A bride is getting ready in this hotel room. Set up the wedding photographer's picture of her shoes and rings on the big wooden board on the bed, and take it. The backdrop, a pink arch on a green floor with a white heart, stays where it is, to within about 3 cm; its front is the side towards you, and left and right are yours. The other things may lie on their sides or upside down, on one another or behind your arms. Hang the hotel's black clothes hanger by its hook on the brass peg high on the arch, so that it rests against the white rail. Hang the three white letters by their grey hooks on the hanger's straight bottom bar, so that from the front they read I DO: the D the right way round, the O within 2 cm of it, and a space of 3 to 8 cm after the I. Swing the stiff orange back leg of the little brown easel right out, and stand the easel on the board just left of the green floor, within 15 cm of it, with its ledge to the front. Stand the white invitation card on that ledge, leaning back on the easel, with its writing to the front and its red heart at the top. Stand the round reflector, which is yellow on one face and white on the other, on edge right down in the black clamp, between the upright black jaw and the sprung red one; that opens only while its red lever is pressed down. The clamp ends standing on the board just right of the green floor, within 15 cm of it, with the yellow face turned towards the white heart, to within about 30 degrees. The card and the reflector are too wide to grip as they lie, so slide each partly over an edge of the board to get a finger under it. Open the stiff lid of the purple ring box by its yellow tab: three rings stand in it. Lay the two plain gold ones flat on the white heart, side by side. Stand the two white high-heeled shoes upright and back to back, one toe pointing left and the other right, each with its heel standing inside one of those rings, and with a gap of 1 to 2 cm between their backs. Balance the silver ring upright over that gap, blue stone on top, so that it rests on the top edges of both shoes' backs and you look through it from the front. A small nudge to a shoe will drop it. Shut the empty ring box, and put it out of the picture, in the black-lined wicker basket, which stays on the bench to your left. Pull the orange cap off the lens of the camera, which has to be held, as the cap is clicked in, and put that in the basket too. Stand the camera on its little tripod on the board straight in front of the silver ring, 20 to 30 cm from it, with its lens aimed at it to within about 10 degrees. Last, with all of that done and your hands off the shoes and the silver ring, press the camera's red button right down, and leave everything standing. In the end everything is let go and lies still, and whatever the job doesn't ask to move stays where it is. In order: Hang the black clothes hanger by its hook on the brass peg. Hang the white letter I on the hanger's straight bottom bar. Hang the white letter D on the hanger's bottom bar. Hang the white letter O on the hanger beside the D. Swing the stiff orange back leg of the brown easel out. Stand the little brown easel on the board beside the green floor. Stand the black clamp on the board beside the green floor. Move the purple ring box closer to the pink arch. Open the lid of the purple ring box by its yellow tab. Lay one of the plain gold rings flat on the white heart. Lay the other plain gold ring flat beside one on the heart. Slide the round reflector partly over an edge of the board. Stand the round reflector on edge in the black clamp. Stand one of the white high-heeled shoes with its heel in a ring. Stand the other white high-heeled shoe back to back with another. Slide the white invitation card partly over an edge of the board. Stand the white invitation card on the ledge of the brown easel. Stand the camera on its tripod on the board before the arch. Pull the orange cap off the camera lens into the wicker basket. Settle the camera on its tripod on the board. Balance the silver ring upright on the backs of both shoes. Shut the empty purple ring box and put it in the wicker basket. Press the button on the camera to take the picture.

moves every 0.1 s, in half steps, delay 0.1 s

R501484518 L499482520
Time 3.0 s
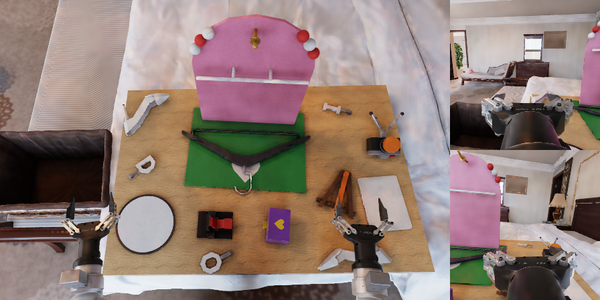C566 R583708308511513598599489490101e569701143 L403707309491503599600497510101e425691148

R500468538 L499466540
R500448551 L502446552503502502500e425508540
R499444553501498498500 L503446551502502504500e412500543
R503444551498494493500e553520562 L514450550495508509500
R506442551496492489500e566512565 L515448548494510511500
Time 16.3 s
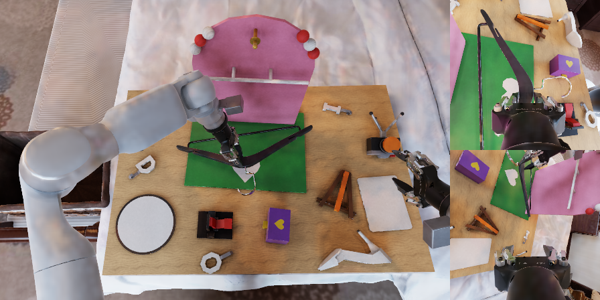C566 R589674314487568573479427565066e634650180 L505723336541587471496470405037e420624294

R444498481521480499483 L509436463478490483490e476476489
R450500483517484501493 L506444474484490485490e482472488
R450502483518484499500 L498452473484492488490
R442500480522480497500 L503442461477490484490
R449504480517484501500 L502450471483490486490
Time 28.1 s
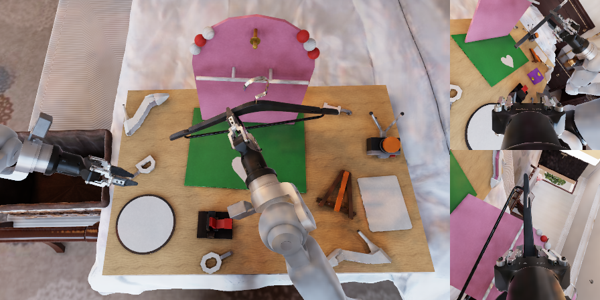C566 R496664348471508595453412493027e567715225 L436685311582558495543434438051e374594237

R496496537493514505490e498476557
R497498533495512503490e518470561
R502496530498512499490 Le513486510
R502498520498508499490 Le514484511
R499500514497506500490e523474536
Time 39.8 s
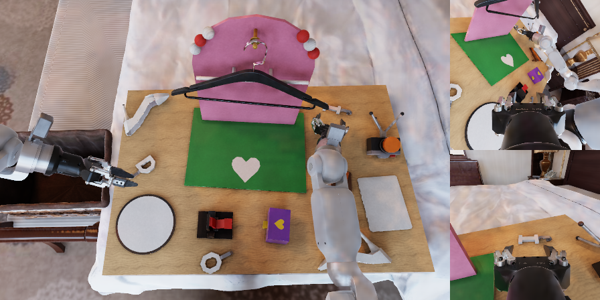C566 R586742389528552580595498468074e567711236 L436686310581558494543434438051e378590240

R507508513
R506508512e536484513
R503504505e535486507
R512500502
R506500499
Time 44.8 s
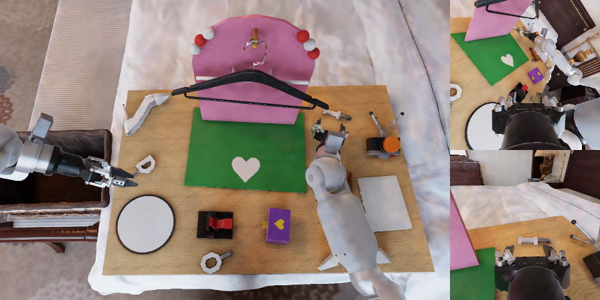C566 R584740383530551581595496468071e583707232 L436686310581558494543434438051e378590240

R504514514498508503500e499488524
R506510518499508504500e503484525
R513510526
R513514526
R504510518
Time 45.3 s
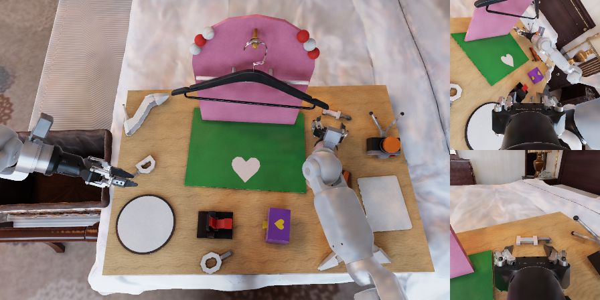C566 R586744387533552579593498463074e582705237 L436686310581558494543434438051e378590240

R502506517
R501506518
R504506518
R503504515e506486518
R501502511e508486516
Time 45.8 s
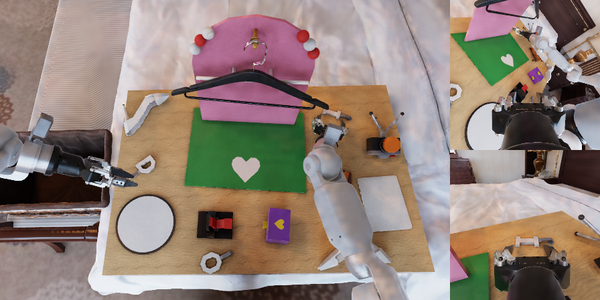C566 R587747390533552579593498463074e581703240 L436686310581558494543434438051e378590240

R507500511
R508504512
R504502511
R498498509500502500474
R495496506500502500474
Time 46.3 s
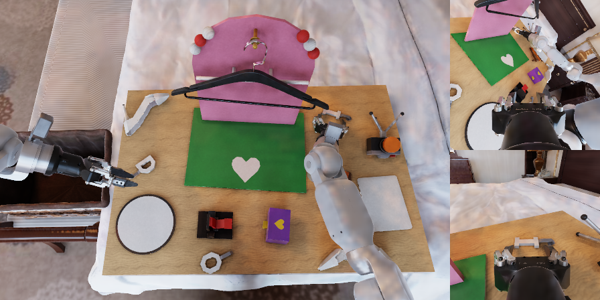C566 R589748392533553578593497462070e582701243 L436686310581558494543434438051e378590240

R495496503502500501482
R499498502502500501490
R500498503500500500490
R502498501500500500490
hold
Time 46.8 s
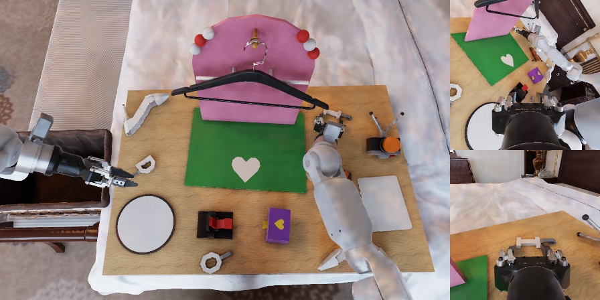C566 R588748393533553578593498462059e581702243 L436686310581558494543434438051e378590240

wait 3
R498498493
R500498484503502500490
R502500471500510500490
R503504464498516499490
R492502465500520500490
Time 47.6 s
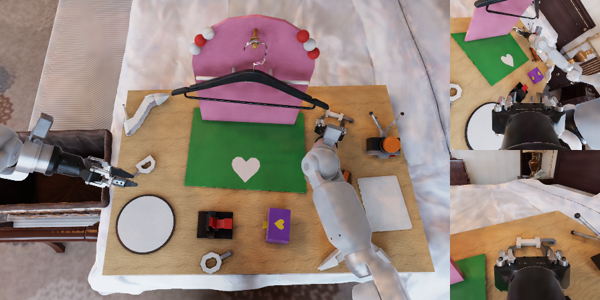C566 R590747389538552577590497457059e581703241 L436686310581558494543434438051e378590240

R489504463500522503490
R489504463500524503490e476510499
R491502463500524503490e479506504
R487502464500522500490
R489502466500522500490
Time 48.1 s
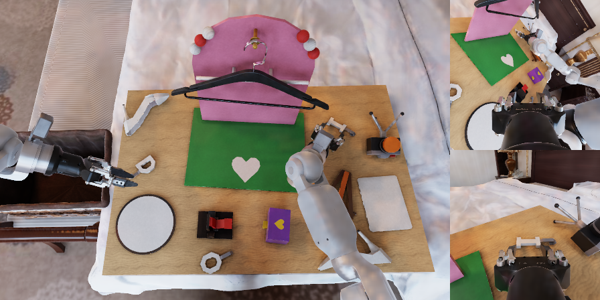C566 R590747379553551567579498439059e575706240 L436686310581558494543434438051e378590240

R489506478499514502490
R494504482499512502490e497494510
R500502477500516500490e500492513
R499498482500512497490
R497502488498508499490
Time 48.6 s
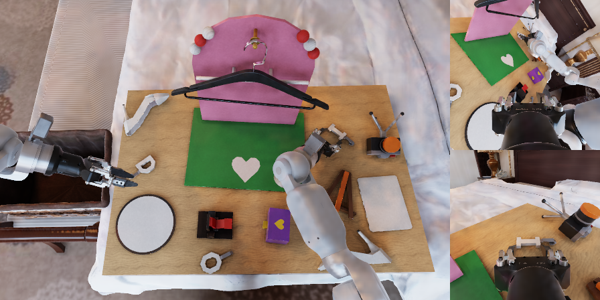C566 R589747373563552559569498428059e571706242 L436686310581558494543434438051e378590240

R494504488499508502490
R496502486500510500490
R497500485500510500490
R496502489500508500490e504492511
R499502494e510490510
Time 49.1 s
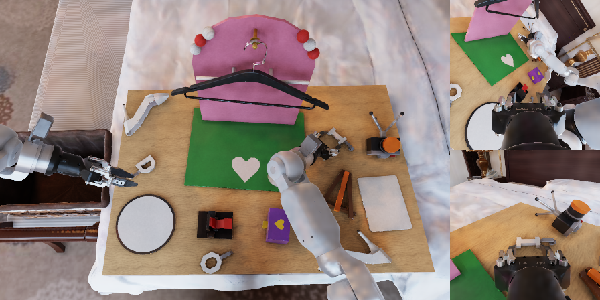C566 R588747369567552553563498422059e568706243 L436686310581558494543434438051e378590240

R504500498498502499490
R505502497
hold
hold
hold
R498502499500500500516
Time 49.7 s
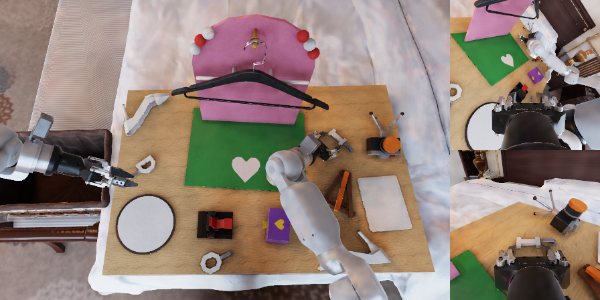C566 R589747368568552552562498421059e569705244 L436686310581558494543434438051e378590240

R498500499500500500516
R498500499500500500512
hold
hold
hold
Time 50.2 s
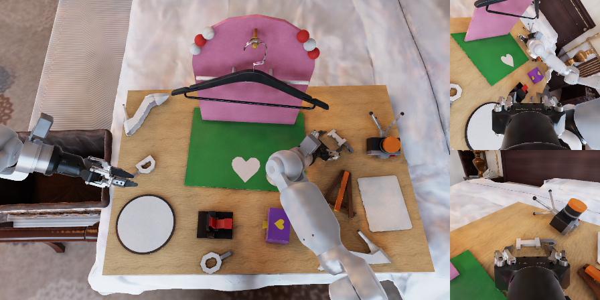C566 R589747368568552552561498421074e569705244 L436686310581558494543434438051e378590240

hold
R495498496
R492496494
R488492493497496500500
R486488492497492500500
R495484491494484501500
R500484490490476500500
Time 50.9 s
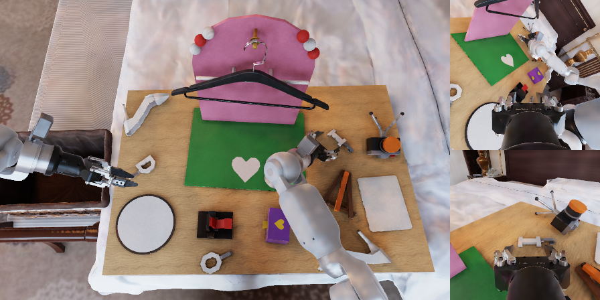C566 R585746367565554554565497424074e571706242 L436686310581558494543434438051e378590240

R509482495489470501500
R511484499486466502500
R520482498486466502471
R521478499487466500471
R521478499487466500479
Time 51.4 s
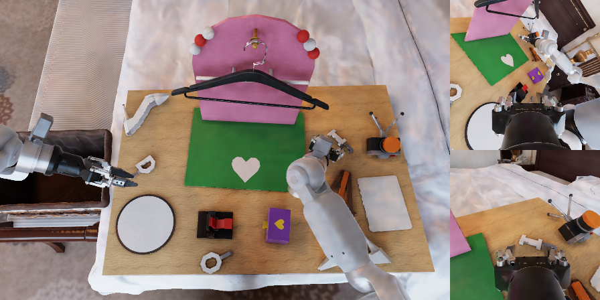C566 R585743366546562563585490448058e586704235 L436686310581558494543434438051e378590240

R520480501486466502494e594444491
R523476503487466500500e598428496
R530472504487466497500
R526478500487466500500
R523478500487466500500e585398506
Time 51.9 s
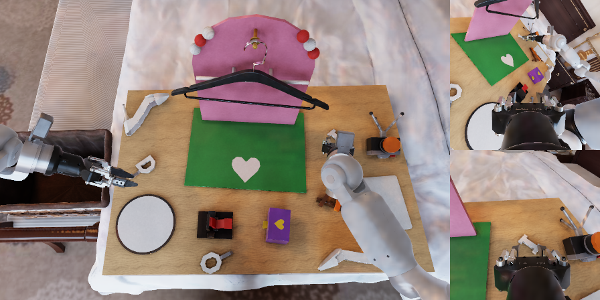C566 R586741366523572565597487480044e607690232 L436686310581558494543434438051e378590240

R526480500486466499500e589368517
R539472505487466497500
R539474505487468497500
R536478503487468497500
R530478504487466497500
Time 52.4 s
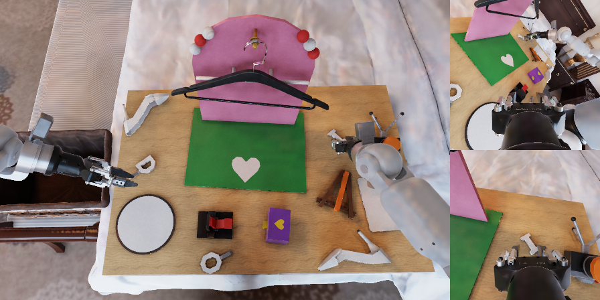C566 R587738364500581558598490515044e622663236 L436686310581558494543434438051e378590240

R535478505487468497500
R532480508486468499500
R529482508486468499500
R524482509487468500500
R521486506489470501500e474448546
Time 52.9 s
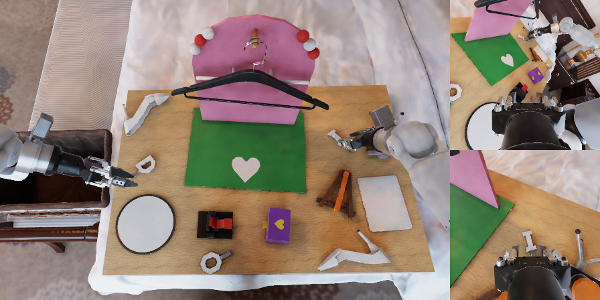C566 R590736363482589543588495548044e623644243 L436686310581558494543434438051e378590240

R521490506490476500500e472454544
R521488509492480497500
R514490508497490498500
R511496506
R504498501
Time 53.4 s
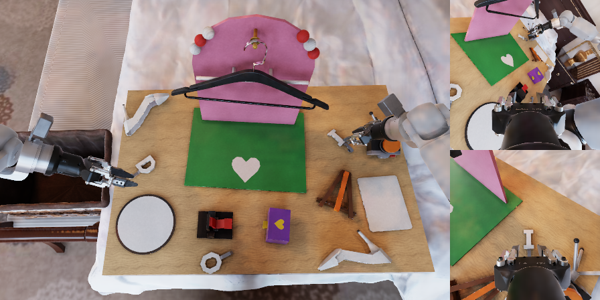C566 R593735364475591533578499563044e618637252 L436686310581558494543434438051e378590240

hold
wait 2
R494518511
R489538520
R490534513
R493530509
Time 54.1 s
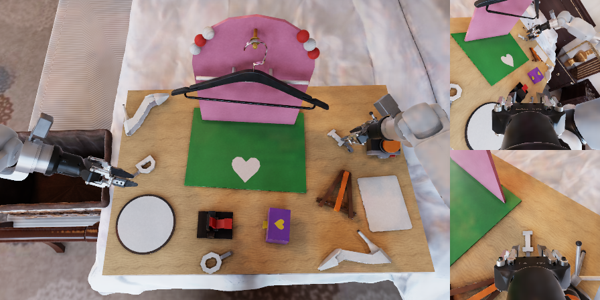C566 R592739366475591532578499563044e615639254 L436686310581558494543434438051e378590240

R493528515500500500500
R490532513e476510524
R491528511
R501520508
R498516506
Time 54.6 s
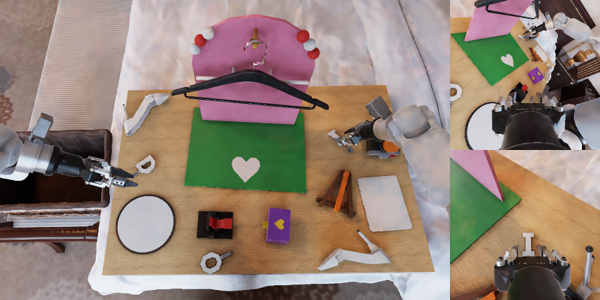C566 R590745369475591532577499563044e611642259 L436686310581558494543434438051e378590240

R496516505
R496516505
R496514505
R496516505
R498512503
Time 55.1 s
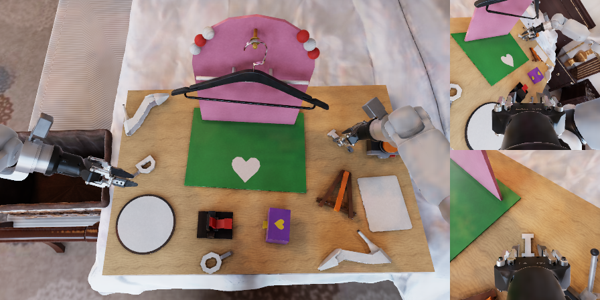C566 R589748370475591532578499563044e609644260 L436686310581558494543434438051e378590240

R497506500500500503462
R499500502500500503462e496492505
R500500500500500500473e495492506
R503498502500498497492
R499500502500500500494
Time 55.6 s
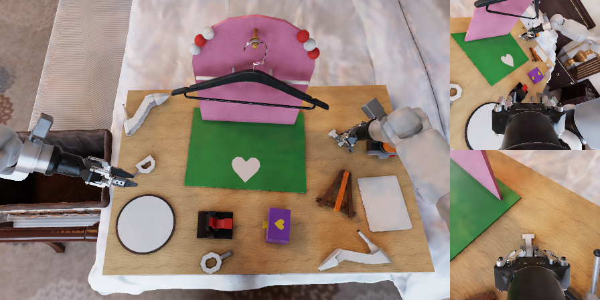C566 R589750370475591532577499563013e608644261 L436686310581558494543434438051e378590240

R499500502500500500494
R501502498500500500494
hold
hold
hold
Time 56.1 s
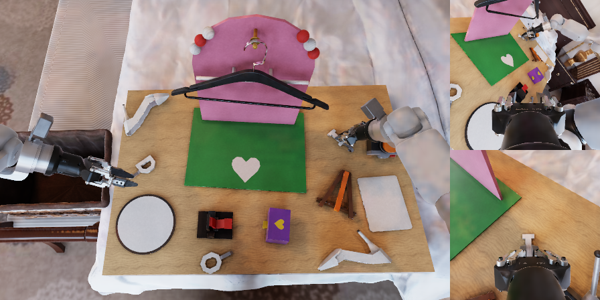C566 R589750370475591532577499564013e608644261 L436686310581558494543434438051e378590240

hold
R500484500
R498470499
R495458491500492497490
R489456481498486493490
R478458470497478488490
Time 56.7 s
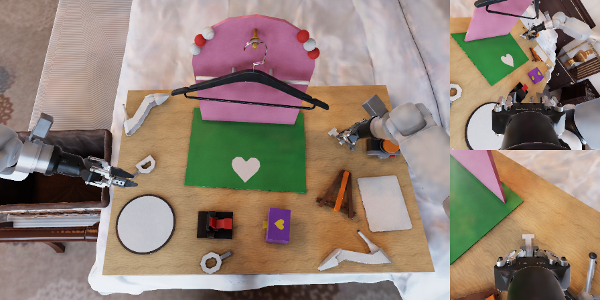C566 R588744369475592531575498566013e609640260 L436686310581558494543434438051e378590240

R470462464498470486490
R461468459497466485490
R462470457495466483490
R457470461497464485490
R455470464498464483490
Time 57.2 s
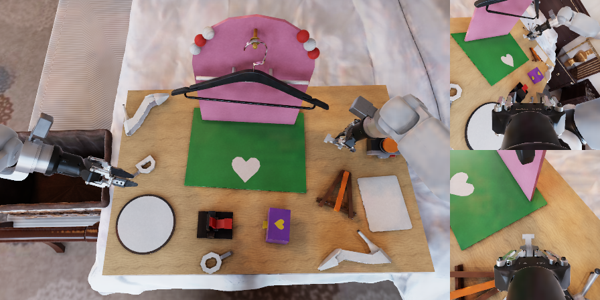C566 R580736359481596522553492584013e611628259 L436686310581558494543434438051e378590240

R452472464499464482490e485446506
R448470466499462482490e481446508
R451470469499462482490
R448472472499464482490
R447474473499466482490
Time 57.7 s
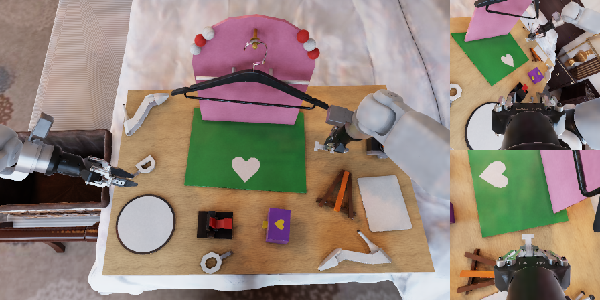C566 R569729350490598516522486597013e607617260 L436686310581558494543434438051e378590240

R444474474499464482490
R446474478502464481490
R445474479503464480490
R444474481503464480490
R442476482503464480490
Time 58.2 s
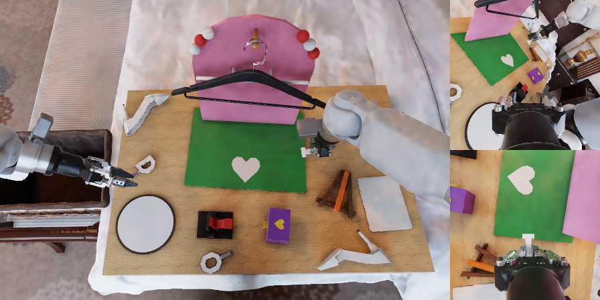C566 R557723344503599517489484598013e599607263 L436686310581558494543434438051e378590240

R443478485503466480490
R442478487505466481490
R441478491506466479490
R442478492507466478490
R441478497509466479490
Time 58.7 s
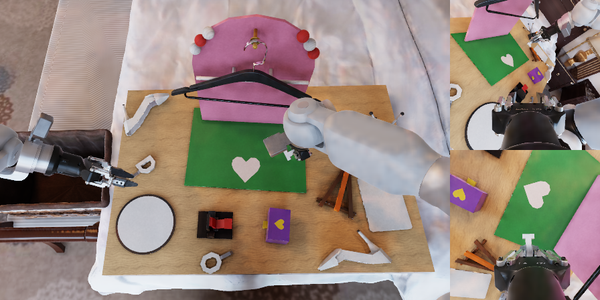C566 R543717341514596524457484589013e587598267 L436686310581558494543434438051e378590240

R443480498511468480490e454484512
R440482501512468479490e456492514
R436484500511468480490
R435484505513468480490
R437482511516468480490
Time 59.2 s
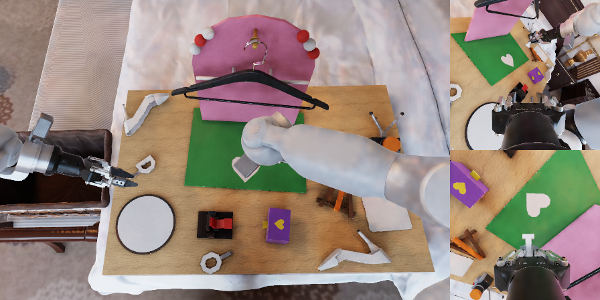C566 R529713342523589539431487571013e575594270 L436686310581558494543434438051e378590240

R439484513516468480490e459508516
R440486514518470481490e468518518
R436494513517472485490
R436494516519472482490
R441492522522472482490e462526519
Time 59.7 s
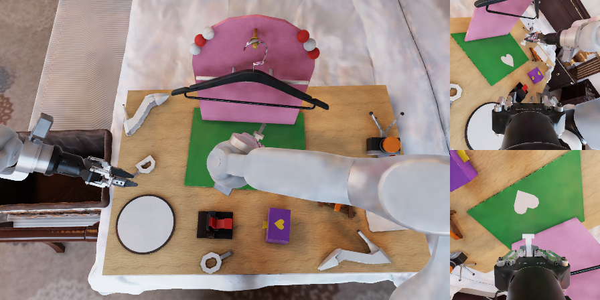C566 R515708347524577559413490548013e563595273 L436686310581558494543434438051e378590240

R442492525522472482490e490556528
R441504522520476488490
R444506525520478491490
R465506515512486494490e509560520
R473508512508490496490e508552516
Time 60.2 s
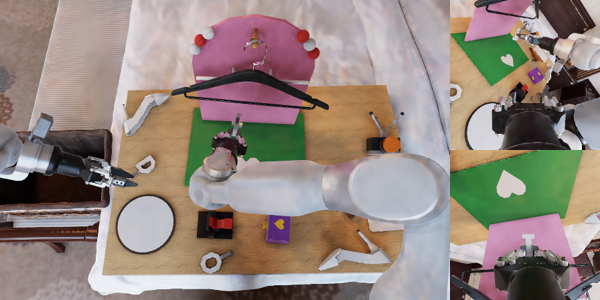C566 R501705355518559579403496525013e559605278 L436686310581558494543434438051e378590240

R475504519511490496490
R476504517511490496490
R480502512511492496490e504542511
R489504507507496498490e514544508
R492510504503498500490
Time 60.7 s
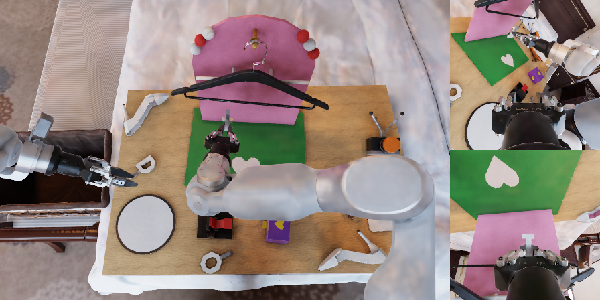C566 R496705359513550586401498516013e560615281 L436686310581558494543434438051e378590240

R491502508504496498490
R488500511507494498490e512536504
R487500510507494498490e516548505
R492510507503498500490
R493504505
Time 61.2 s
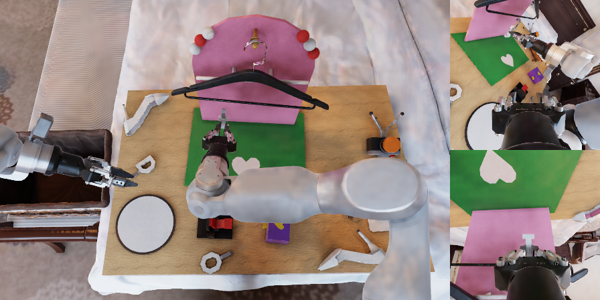C566 R493705361510545588401500512013e562623282 L436686310581558494543434438051e378590240

R495500503e509522502
Re510520500
R503504500
hold
hold
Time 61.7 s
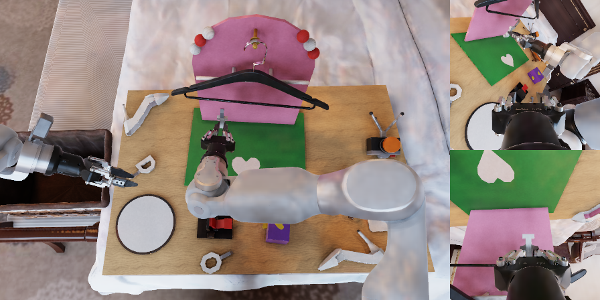C566 R492706362510545589401500511013e563626282 L436686310581558494543434438051e378590240

hold
R502500514
R503502525
R505504535e513532500
R504504537e516538500
R505506522
R502502520
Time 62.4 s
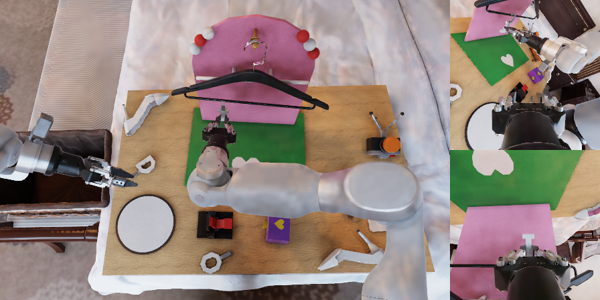C566 R493706369510545589401500511013e565631282 L436686310581558494543434438051e378590240

R500502523
R500502516e508522499
R498506509e508528499
R501514508
R503508510
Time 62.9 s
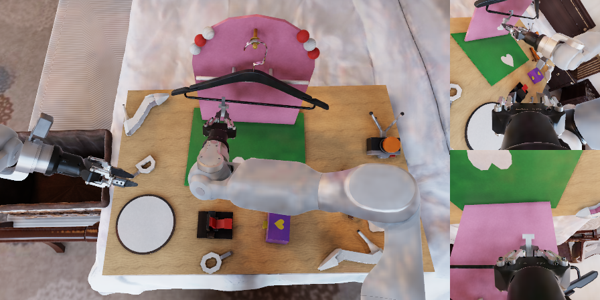C566 R493707373510545589401500511013e565635282 L436686310581558494543434438051e378590240

R499508504
R496512499e507526498
R495514496e507530498
R501518496
R501512498
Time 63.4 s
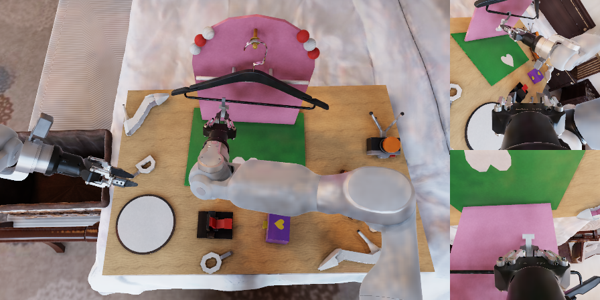C566 R493709373510545589401499511013e566639282 L436686310581558494543434438051e378590240

R500506500
hold
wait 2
R498502499502500501514
R498500499500500503509
R500502497499498502506
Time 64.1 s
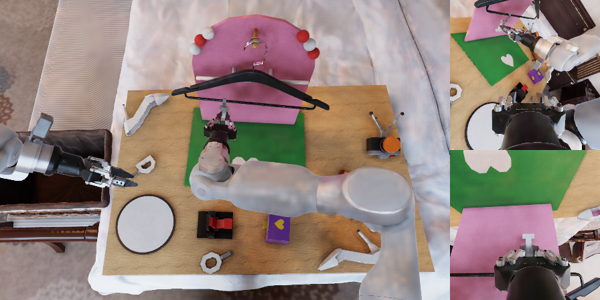C566 R494710373510544589401499512018e566640282 L436686310581558494543434438051e378590240

hold
hold
hold
R497492488
R497484475
R494476462
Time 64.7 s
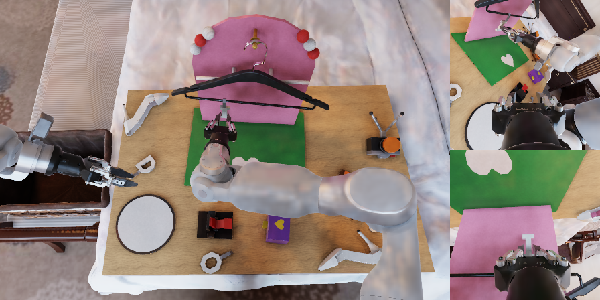C566 R493710371509545589401499511022e567640282 L436686310581558494543434438051e378590240

R495476461
R493478464e508498499
R496484473e507502498
R496490476
R498492480
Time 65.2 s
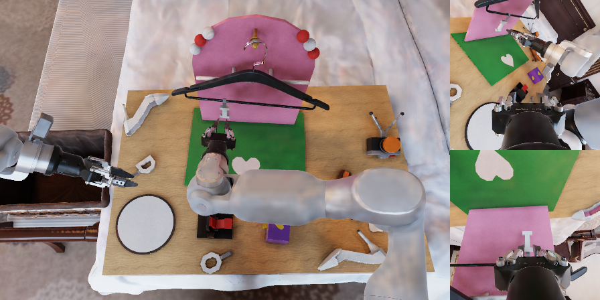C566 R492705363509545589401499511022e569638282 L436686310581558494543434438051e378590240

R497488485
R500490487
R500490487
R499490489
R499490489
